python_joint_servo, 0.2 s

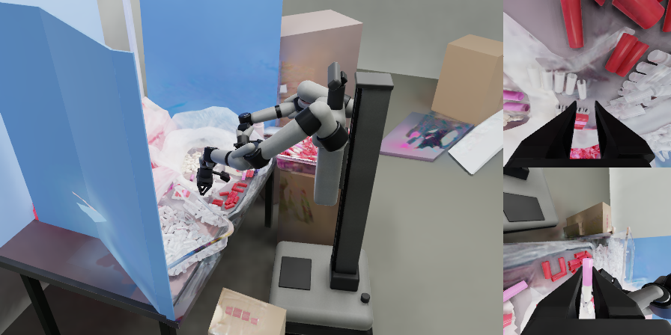R joints -14 54 -22 -98 -28 -75 -44, 349 -113 132, -15 80 -58, 22 60 77, 14. L joints -52 5 -65 -56 -57 -24 -62, 523 -11 41, 20 7 -98, -28 96 1, 30. Camera 78 1514 1246, 12 -82 -56, -99 -14 0
right.servo_j([-0.242, 0.938, -0.388, -1.709, -0.496, -1.308, -0.762])
right.gripper.move(0.014)
left.servo_j([-0.899, 0.083, -1.142, -0.980, -1.000, -0.411, -1.077])
left.gripper.move(0.030)

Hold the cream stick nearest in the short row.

right.gripper.move(0.000)
left.servo_j([-0.869, 0.055, -1.129, -0.943, -1.031, -0.391, -1.069])
left.gripper.move(0.023)
